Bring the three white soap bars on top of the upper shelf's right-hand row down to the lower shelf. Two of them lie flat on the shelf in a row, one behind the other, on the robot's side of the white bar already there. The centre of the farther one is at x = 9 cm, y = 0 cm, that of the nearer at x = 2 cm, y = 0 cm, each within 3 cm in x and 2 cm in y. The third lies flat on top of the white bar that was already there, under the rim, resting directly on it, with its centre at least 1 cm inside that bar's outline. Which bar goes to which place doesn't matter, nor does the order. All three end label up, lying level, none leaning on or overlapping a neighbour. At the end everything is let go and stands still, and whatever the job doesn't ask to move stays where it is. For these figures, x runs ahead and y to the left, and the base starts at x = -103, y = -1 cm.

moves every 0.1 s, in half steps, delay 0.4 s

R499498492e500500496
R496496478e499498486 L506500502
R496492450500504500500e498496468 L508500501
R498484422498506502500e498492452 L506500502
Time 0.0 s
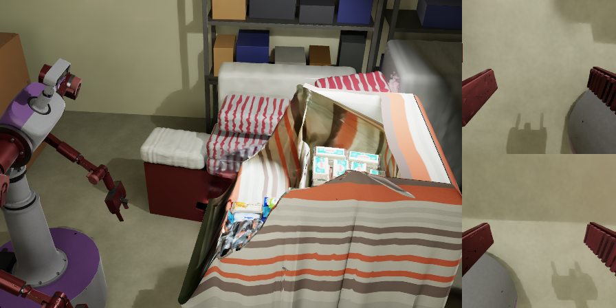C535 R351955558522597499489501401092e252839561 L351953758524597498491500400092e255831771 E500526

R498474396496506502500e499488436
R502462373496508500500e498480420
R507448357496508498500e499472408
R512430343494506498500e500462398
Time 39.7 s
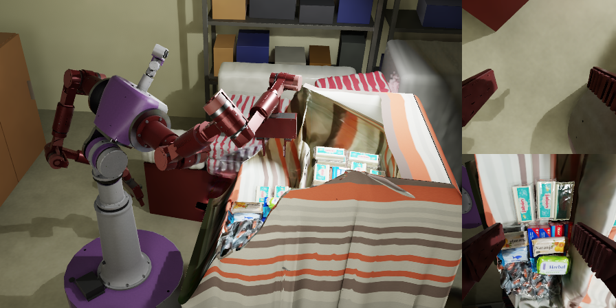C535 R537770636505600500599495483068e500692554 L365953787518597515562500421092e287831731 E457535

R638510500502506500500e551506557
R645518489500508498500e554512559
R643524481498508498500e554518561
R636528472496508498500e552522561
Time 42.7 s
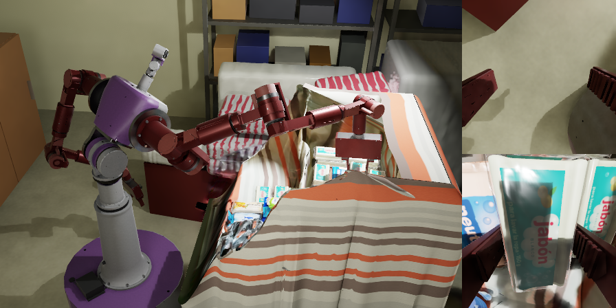C535 R614788627511599498595489472058e528703583 L365953787518597515562500421092e287831731 E457535

R498472502
R498472502
R498474502
R498474502
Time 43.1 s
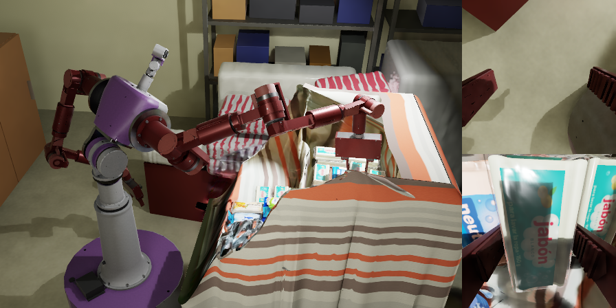C535 R613786627510599498595490472058e528703583 L365953787518597515562500421092e287831731 E457535

R498472502
R498472500
R498472500
R498472502
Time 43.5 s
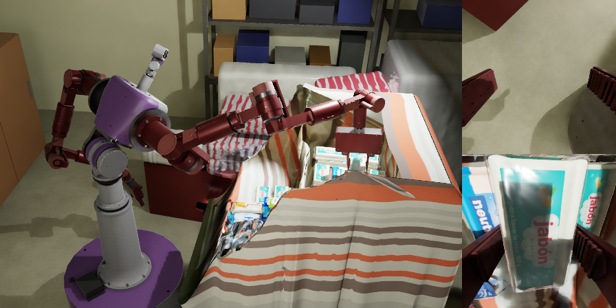C535 R613780627510599497595489472058e527701584 L365953787518597515562500421092e287831731 E457535

R498486502
hold
hold
hold
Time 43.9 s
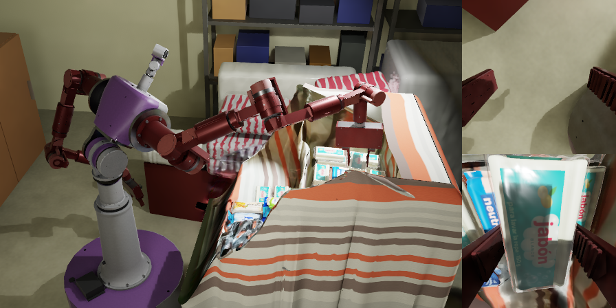C535 R612774627510599497595489472058e526700584 L365953787518597515562500421092e287831731 E457535

R494498504e496496496
R477494513e491492487
R454490523504498502490e481486477
R432484532506494504490e472480466
R410480534504494502490e464476460
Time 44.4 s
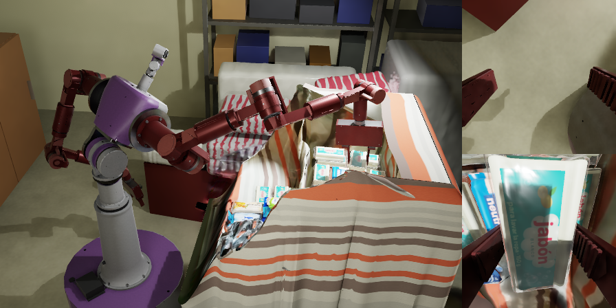C535 R612774627511599497595489472058e526699584 L365953787518597515562500421092e287831731 E457535

R392480535504492502490e457476451
R380480533504490502490e455480447
R370484524502490502490e451482445
R365488515500490500490e450486443
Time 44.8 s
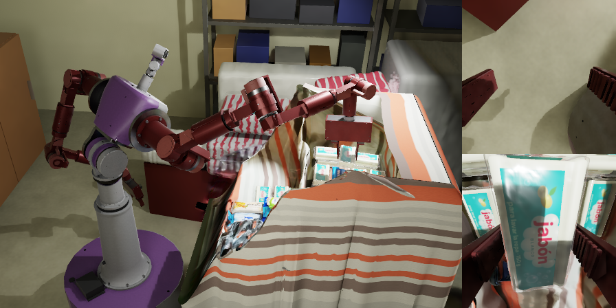C535 R597771634508600500596492474058e520695578 L365953787518597515562500421092e287831731 E457535

R365492508500490498490e450492443
R370500500498490498490e453498445
R382504492498492496490e457502451
R397510487496492496490e463504458
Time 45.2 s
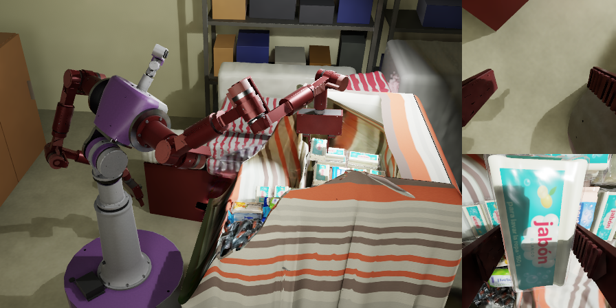C535 R573768639507600502598493480058e511691568 L365953787518597515562500421092e287831731 E457535

R417512485496494496490e470506466
R441510486498494496490e478506475
R466506492e487504485
R488502497e496500496
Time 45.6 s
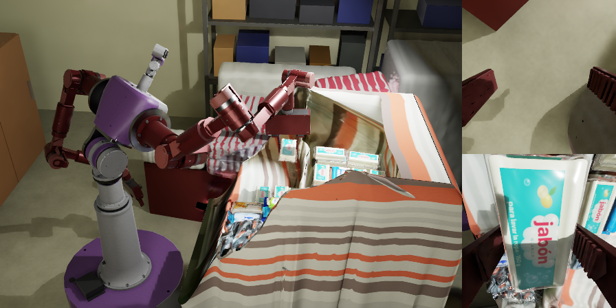C535 R543769638509600500599491487058e501691556 L365953787518597515562500421092e287831731 E457535

hold
hold
hold
hold
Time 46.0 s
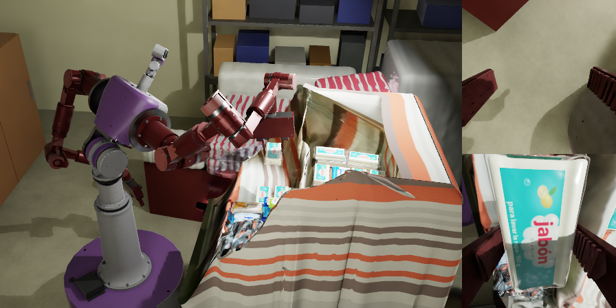C535 R535771636511599499599489490058e497692552 L365953787518597515562500421092e287831731 E457535

R510524503e510500507
R528582506498502500490e529510514
R540642502e551522521
R532670496e557530522
R513658491e549532517
R499604490e531522510
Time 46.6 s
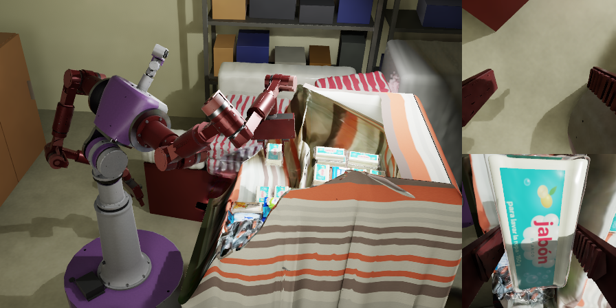C535 R538778637511599499599489489058e500693553 L365953787518597515562500421092e287831731 E457535

R496540494e510508503
R498508500
hold
hold
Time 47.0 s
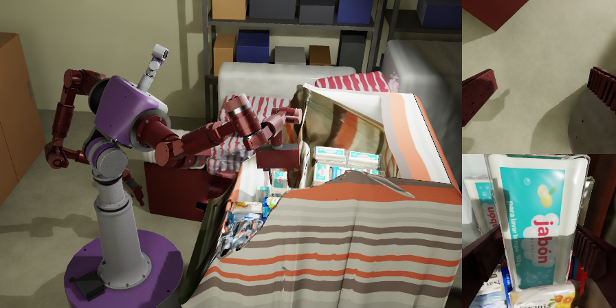C535 R541809636510599498599490489058e509698557 L365953787518597515562500421092e287831731 E457535

hold
R502510498
R504520498
R502522500
R502518500
R502512500
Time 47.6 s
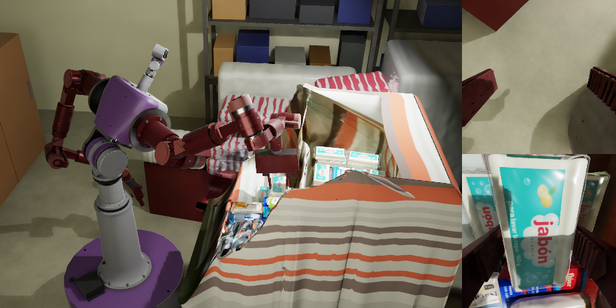C535 R542810636510599499599490489058e511699557 L365953787518597515562500421092e287831731 E457535

R500512500
R500514498
R500514498
R500508500
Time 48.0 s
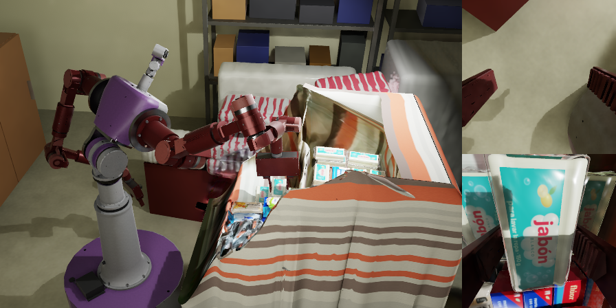C535 R542814636511599499599489489058e512699559 L365953787518597515562500421092e287831731 E457535

R498502500502498500514
R498500500502498500511
hold
hold
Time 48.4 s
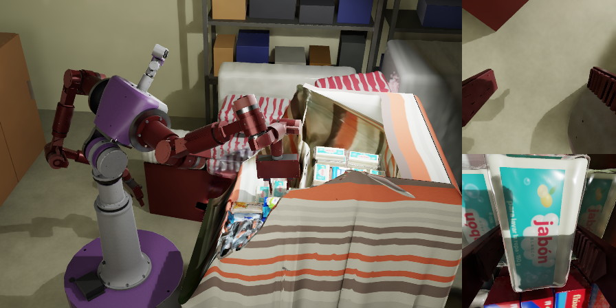C535 R543817636511599499599489489058e513700559 L365953787518597515562500421092e287831731 E457535

hold
hold
hold
R500488500
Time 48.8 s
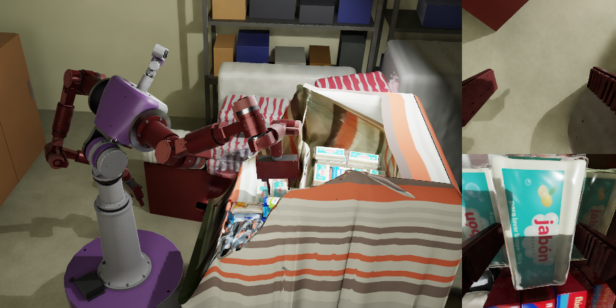C535 R542817636510599500599490489070e513700558 L365953787518597515562500421092e287831731 E457535

R500476500
R502472500
R502474502
R500486502
R500496500
hold
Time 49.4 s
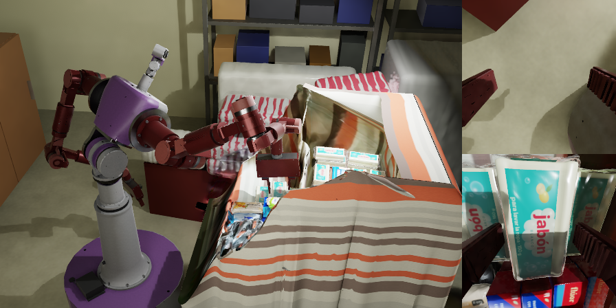C535 R543813635511599499599489490069e512700557 L365953787518597515562500421092e287831731 E457535

hold
hold
R474500506e498494504
R417500513e490484503
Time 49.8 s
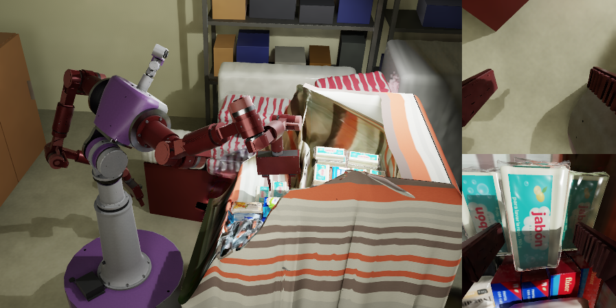C535 R543811635511599499599489490069e510699557 L365953787518597515562500421092e287831731 E457535

R381502509e482480503
R406502500e486484501
R462500500e494494502
R496500500
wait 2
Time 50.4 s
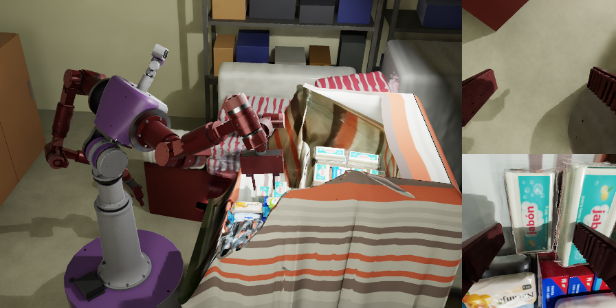C535 R525812637510599499599490489069e508697557 L365953787518597515562500421092e287831731 E457535

hold
R500512502
R500524500
R500528498
R500520500
R502512500
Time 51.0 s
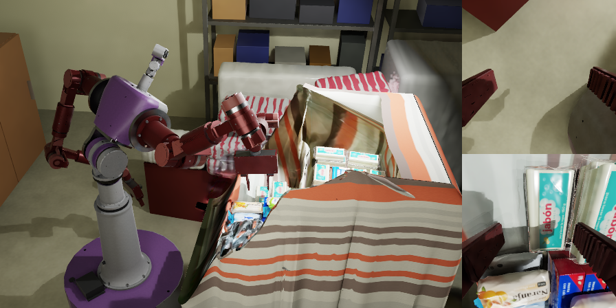C535 R522813637510599500599490489069e508696557 L365953787518597515562500421092e287831731 E457535

R506510498
R516506497498500500523
R526502498500500500523
R528500498500500500505
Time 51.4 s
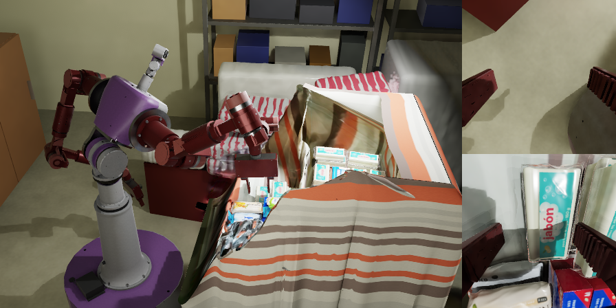C535 R522817637510599500599490489069e510696559 L365953787518597515562500421092e287831731 E457535

R526500498
R526500498
R526502496
R526502496
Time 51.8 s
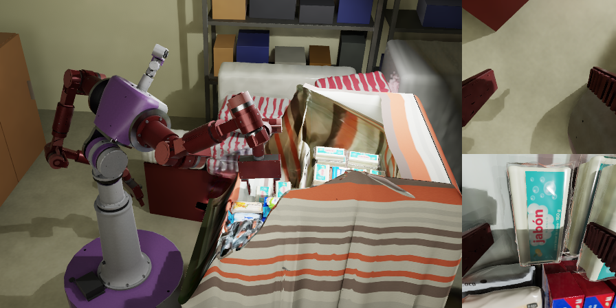C535 R527817637511599500599489490092e511697559 L365953787518597515562500421092e287831731 E457535

R524500497
R522500497
R520500497
R518500497
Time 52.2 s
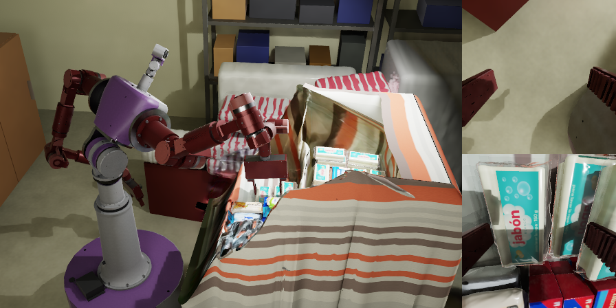C535 R533817637511599499599489490092e512698559 L365953787518597515562500421092e287831731 E457535

R510500499
R508502498
R512502499
R508500498
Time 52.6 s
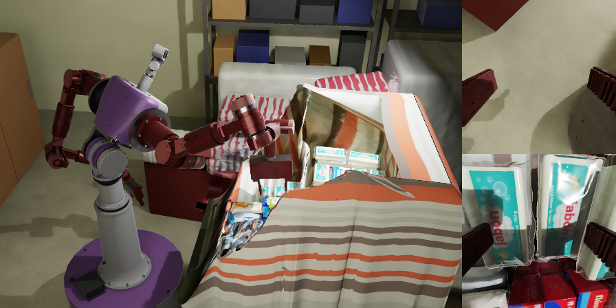C535 R537817636511599499599489490092e512699559 L365953787518597515562500421092e287831731 E457535

R498496500
R492492500
R494484502
R494476502e486486497
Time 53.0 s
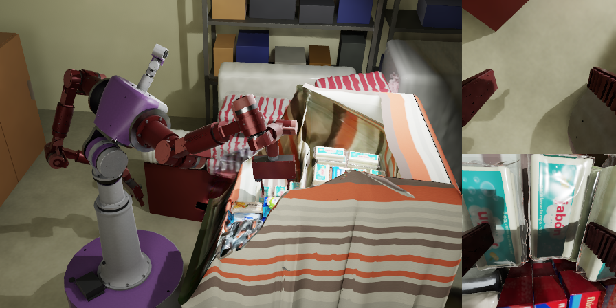C535 R539817636511599499599489490092e512699559 L365953787518597515562500421092e287831731 E457535

R494472500
R496480500
R500492500
hold
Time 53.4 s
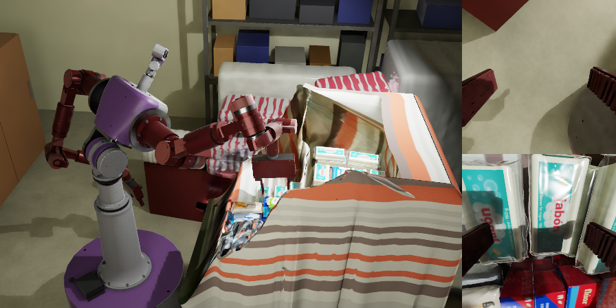C535 R538814636511599499599489490092e511699558 L365953787518597515562500421092e287831731 E457535

hold
hold
R486460505e485494489
R455388507e454484471
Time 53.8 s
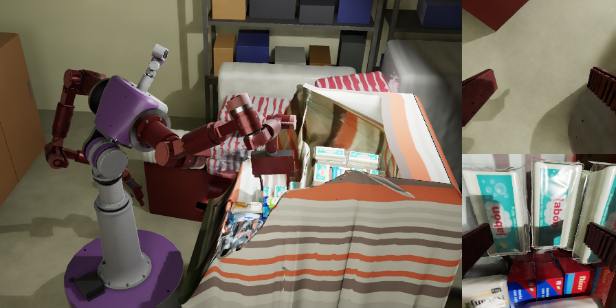C535 R538812636511599499599489490092e508697556 L365953787518597515562500421092e287831731 E457535

R448378505e448484467
R474440502e473494482
R496488502
hold
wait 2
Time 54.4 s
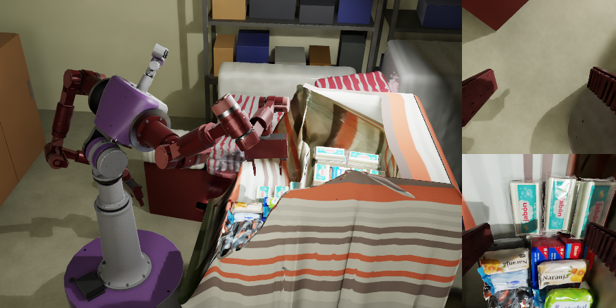C535 R530793637510599499599490490092e502695553 L365953787518597515562500421092e287831731 E457535

hold
hold
hold
hold
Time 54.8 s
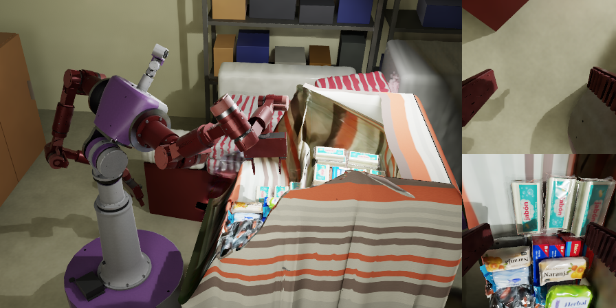C535 R529793637510599499599490490092e502695552 L365953787518597515562500421092e287831731 E457535

hold
hold
hold
hold
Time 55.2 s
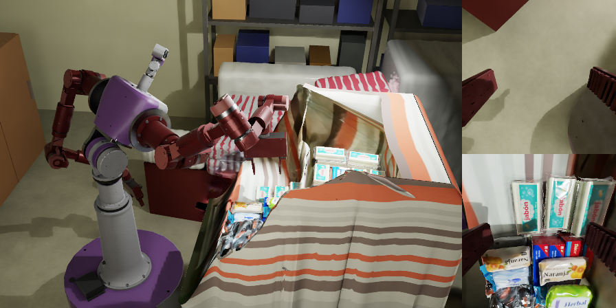C535 R530793637510599499599490490092e502695552 L365953787518597515562500421092e287831731 E457535

hold
hold
hold
hold
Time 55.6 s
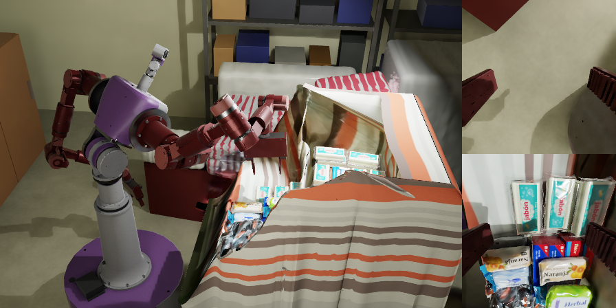C535 R530793637510599499599490490092e502695552 L365953787518597515562500421092e287831731 E457535

done
